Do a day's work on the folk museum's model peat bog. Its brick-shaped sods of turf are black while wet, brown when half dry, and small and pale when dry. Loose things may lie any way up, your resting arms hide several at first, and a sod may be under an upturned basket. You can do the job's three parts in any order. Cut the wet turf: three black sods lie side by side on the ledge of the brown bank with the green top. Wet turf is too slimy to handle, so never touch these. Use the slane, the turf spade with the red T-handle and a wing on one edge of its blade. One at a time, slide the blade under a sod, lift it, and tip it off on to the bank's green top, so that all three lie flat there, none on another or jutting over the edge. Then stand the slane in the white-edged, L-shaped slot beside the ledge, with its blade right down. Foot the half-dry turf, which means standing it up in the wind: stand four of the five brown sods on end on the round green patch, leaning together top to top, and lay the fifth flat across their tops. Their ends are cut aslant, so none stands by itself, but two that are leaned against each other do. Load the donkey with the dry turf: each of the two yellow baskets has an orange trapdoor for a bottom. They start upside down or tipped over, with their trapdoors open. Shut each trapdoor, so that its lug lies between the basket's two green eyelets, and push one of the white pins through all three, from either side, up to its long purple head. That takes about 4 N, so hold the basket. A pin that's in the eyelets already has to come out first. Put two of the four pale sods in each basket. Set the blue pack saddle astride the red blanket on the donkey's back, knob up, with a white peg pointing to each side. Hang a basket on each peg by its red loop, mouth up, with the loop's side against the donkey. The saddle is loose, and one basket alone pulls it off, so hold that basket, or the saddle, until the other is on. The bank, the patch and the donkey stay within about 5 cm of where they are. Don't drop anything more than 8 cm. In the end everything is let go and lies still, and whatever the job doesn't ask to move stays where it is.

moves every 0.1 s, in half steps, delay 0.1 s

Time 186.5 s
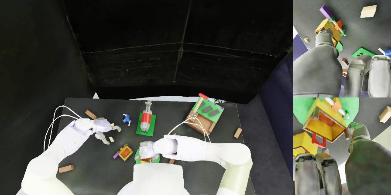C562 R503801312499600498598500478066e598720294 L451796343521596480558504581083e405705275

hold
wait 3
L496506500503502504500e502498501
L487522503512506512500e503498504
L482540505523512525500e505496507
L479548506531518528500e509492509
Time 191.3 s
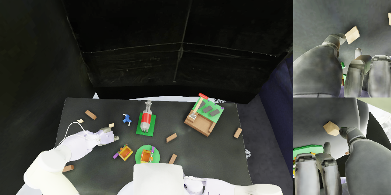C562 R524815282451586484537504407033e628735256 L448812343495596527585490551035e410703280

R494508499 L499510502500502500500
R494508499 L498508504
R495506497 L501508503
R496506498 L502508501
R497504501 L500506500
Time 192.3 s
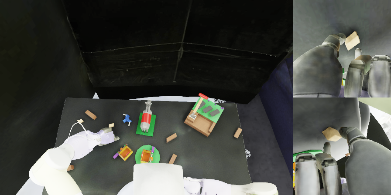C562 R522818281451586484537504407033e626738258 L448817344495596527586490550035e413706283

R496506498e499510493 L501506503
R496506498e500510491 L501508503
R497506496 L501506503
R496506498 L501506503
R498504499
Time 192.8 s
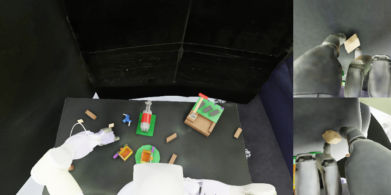C562 R521820281451586484537504407033e625740257 L448818345495596527586490550035e414707284

hold
hold
hold
R499500502500500500465 L500500500500502500466
R499500502500500500465 L500500500500502500466
R500500500500500500487 L501500498498500499488
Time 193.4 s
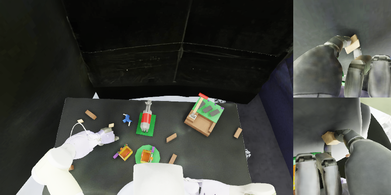C562 R520820281451586484537504407015e625741257 L448819345496596527586490550015e414708284

R500500500500500500488 L501500498498500499488
R500500500500500500488 L498500499500500500488
R500494500 L498488499
R500486500 L500476500
R502484501 L499470502
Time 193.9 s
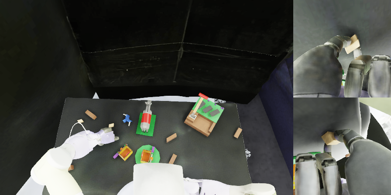C562 R520819281451586484537504407015e625740257 L448817345496596527586490550015e413707283

R502486501 L499472502
R500486500 L497472501
R500486500 L498472499
R501486503 L500470500
R501488503 L499474502
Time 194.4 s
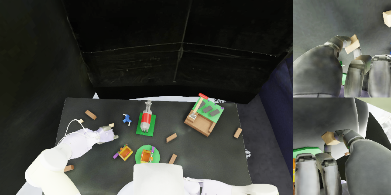C562 R520815281451586484537504407015e627739256 L448810345496596527586490550015e411702281

R500494500 L499488502
hold
hold
hold
L515494501e502496501
L558478504499498497490e505492503
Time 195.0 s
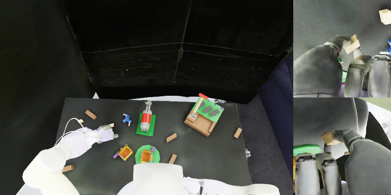C562 R520814281451586484537504407015e627738256 L448807345496596527586490550015e411699281

L609456505500496496490e510486507
L645438495499496493490e513482509
L659424480e517480511
L653418461498504499490e518478509
L631420451497506501490e516478508
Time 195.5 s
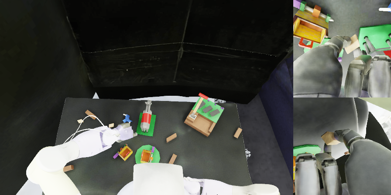C562 R520814281451586484537504407015e627738256 L481792342499597525585487552015e414696282

L596436454499506502490e513484506
L555460469e507490504
L520484487e502496501
L503496499
hold
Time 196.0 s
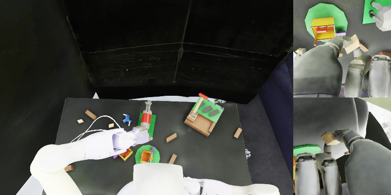C562 R520814281451586484537504407015e627738256 L499781334499597525586489549015e416693283

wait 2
L505522476501504503490e505504504
L514562422506510505490e510512512
L520582378506514505490e514518516
L516558394504512502490e514516513
L508524453e506506505
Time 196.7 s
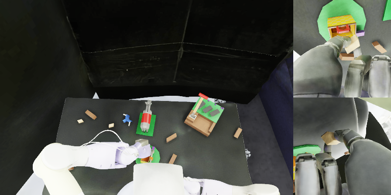C562 R520814281451586484537504407015e627738256 L502793317498596528590489543015e418695285

L501504494
hold
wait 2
L500506500
L500512500
L501514498501500503490
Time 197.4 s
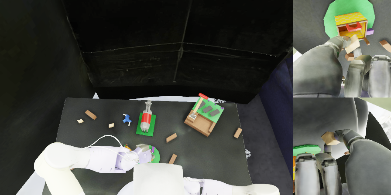C562 R520814281451586484537504407015e627738256 L502795314498596529591489541015e419696286

L501512498
L500510500
L500510500
L500508500
L500508500
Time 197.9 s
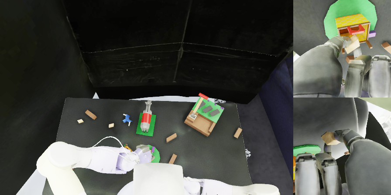C562 R520814281451586484537504407015e627738256 L502798313497596529591490541015e420697287

L502508501
L503508499
L501504498
L500504500
L500506500
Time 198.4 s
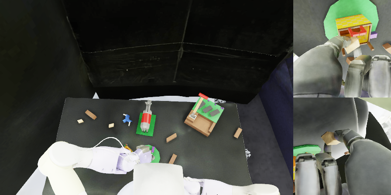C562 R520814281451586484537504407015e627738256 L502800313497596529591490541015e421699288

L500508500
L500508500
L500508500
L501506498
L501506498
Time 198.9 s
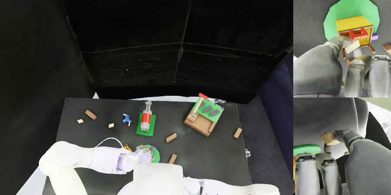C562 R520814281451586484537504407015e627738256 L502802313497596529591490541015e421700288

L500504500
hold
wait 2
L502500501500500500516
L502500501500500500516
L500500500500500500514
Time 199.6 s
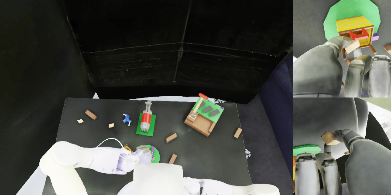C562 R520814281451586484537504407015e627738256 L502803313497596529591490541019e421700289

hold
hold
hold
hold
L500488500
L500476500
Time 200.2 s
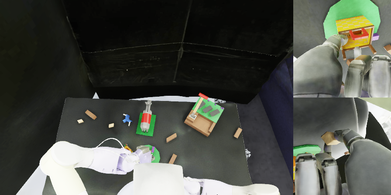C562 R520814281451586484537504407015e627738256 L502802313497596529591490541026e421700288

L500472500
L500472500
L499472502
L497472501
L498472499
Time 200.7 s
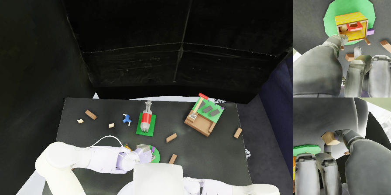C562 R520814281451586484537504407015e627738256 L502795313497596529591490541026e419695286

L499472502
L499484502
L500496500
hold
hold
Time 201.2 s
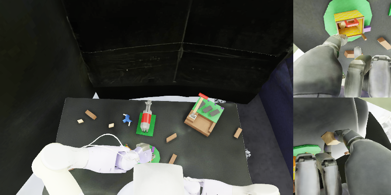C562 R520814281451586484537504407015e627738256 L502791314497595530591490541026e417693285

L499498515503496499500e496506498
L499490562507488495500e490522497
L489480617512476490500e480540495
L466474655515464487500e474554489
L429474677517456488500e468562484
L387478676513450491500e467564477
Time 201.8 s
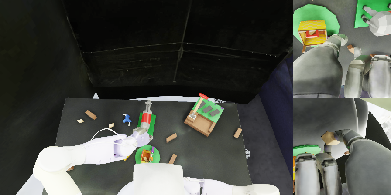C562 R520814281451586484537504407015e627738256 L497785342497592539579478558026e413702283

L352484657509446491500e469558473
L339492624505448494500e471548472
L356500585504458497500e478538476
L407504544503476499500e487522485
L464504514500492500500e496508494
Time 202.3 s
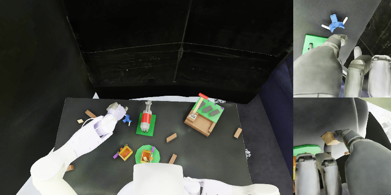C562 R520814281451586484537504407015e627738256 L462782375485589542547469583026e407714277

L495502502
hold
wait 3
L489500508500494500500e502506501
L457504533501480498500e505518503
L414512553499462497500e511536505
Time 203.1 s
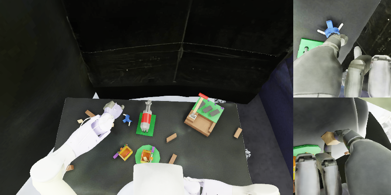C562 R520814281451586484537504407015e627738256 L456782378482589541541469586026e406717276

L375528555494444495500e514550503
L346550538491434491500e516560499
L327576507485430490500e517564493
L325598470478428489500e516564490
L348604441477436489500e515556487
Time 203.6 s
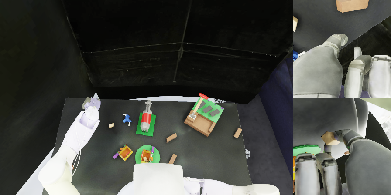C562 R520814281451586484537504407015e627738256 L417794386470594519487476596026e410730276

L384592432478450491500e512544486
L433560451485470495500e509528491
L478524480495490497500e504510497
L497504496
hold
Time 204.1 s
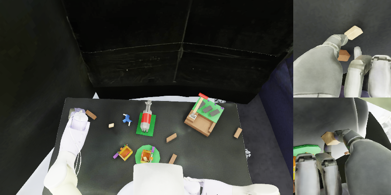C562 R520814281451586484537504407015e627738256 L396810375473596498457490590026e412738274

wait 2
L496506500500500500507
L493512501500502500507
L496514500
L496512500
L497510501
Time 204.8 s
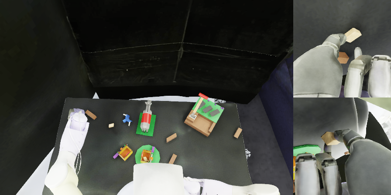C562 R520814281451586484537504407015e627738256 L395812376473596498457490590032e413739275

L498510499
L498510499
L498510499
L500510500
L500508500
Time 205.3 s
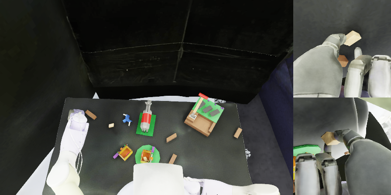C562 R520814281451586484537504407015e627738256 L394815376473596498457490590032e414740275

L500506500
L498506499
L498508499
L500508500
L500508500
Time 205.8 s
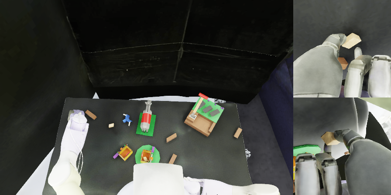C562 R520814281451586484537504407015e627738256 L394816375473596498457490590032e416740276

L500508500
L500508500
L500508500
L498506499
hold
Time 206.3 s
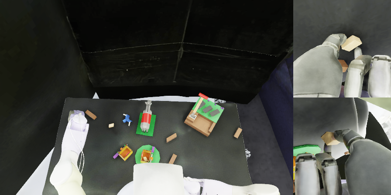C562 R520814281451586484537504407015e627738256 L393818376473596498457490590032e417741277

hold
hold
hold
L500502500500502500467
L500500500500500500467
L500500500500500500487
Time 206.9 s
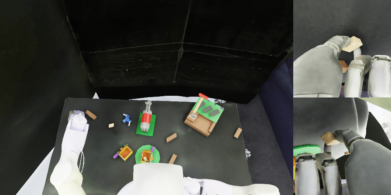C562 R520814281451586484537504407014e627738256 L393819376473596498458490590016e417741277

L500500500500500500487
L500500500500500500487
L500488500
L500476500
L496472498
L498472499
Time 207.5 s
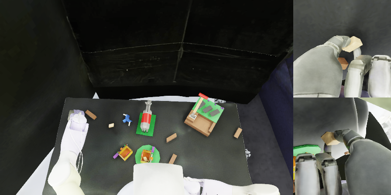C562 R520814281451586484537504407014e627738256 L394816375473596498458490590016e415740276

L497470501
L497470501
L498470499
L498476499
L497488501
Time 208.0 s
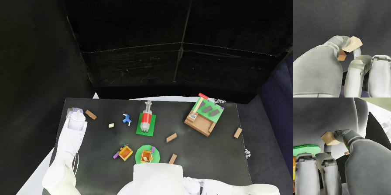C562 R520814281451586484537504407014e627738256 L394808375473596498458490590016e411737273

L497496501
hold
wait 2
L504500495499504497490e494500495
L514498485498512490490e479498479
L525492468499520484490e462496459
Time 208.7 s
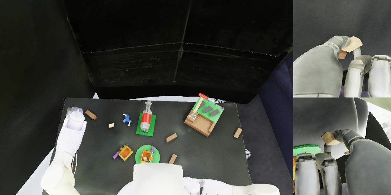C562 R520814281451586484537504407014e627738256 L395807375475597499460491591016e409736271

L533480451498528481490e450490442
L541468440498536481490e447482432
L545456431499540484490e447474427
L548450425498540486490e453468428
L545452426496538489490e462466437
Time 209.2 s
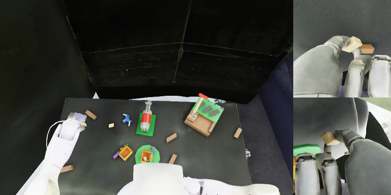C562 R520814281451586484537504407014e627738256 L407799360492600502489497599016e397732257

L538460436496532494490e473470451
L522476460498518499490e485480471
L505492485500506500490e495492488
hold
hold
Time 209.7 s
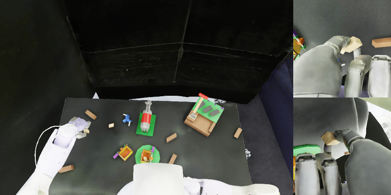C562 R520814281451586484537504407014e627738256 L414792349496600501508499600016e392727248

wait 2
L538506494499510497490e503504504
L632522471497532487490e507514512
L728532436494556477490e514524522
L766524399492566471490e518528527
L736506387494560472490e517524524
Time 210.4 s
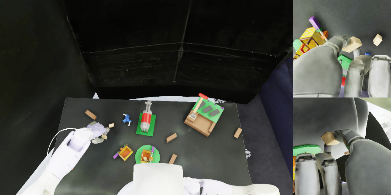C562 R520814281451586484537504407014e627738256 L448797339508600497537500593016e394730250

L651496414496540480490e513516515
L558496464498516490490e504506506
L510500494
hold
hold
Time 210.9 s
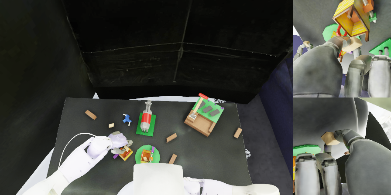C562 R520814281451586484537504407014e627738256 L474797325518598492558496582016e396733253

hold
L497504501
L494510499499500497490
L494512499
L496510500501502498490
L497510501
L498510499
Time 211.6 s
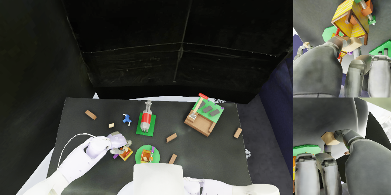C562 R520814281451586484537504407014e627738256 L473799325520598492558495581016e396733253

L498508499499500497490
L497508501
L500508500
L500508500
L498508499
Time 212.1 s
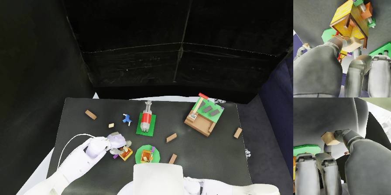C562 R520814281451586484537504407014e627738256 L472801325521597491558495581016e396734253

L500508500
L500508500
L501508498
L501508498
L500508500
